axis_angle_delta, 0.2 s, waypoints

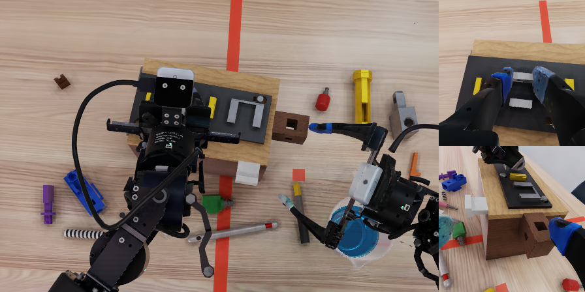R 279 -93 146, 39 91 -14, 92 -37 15, 95. L 369 67 144, 83 -1 -56, -4 -100 -4, 20. Camera 128 1 819, 24 1 -97, 6 -100 0

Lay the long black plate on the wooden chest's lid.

left position: -0.4 -0.4 -0.2; rotation: -0.34 0.24 0.91 1.5; gripper: 0.0
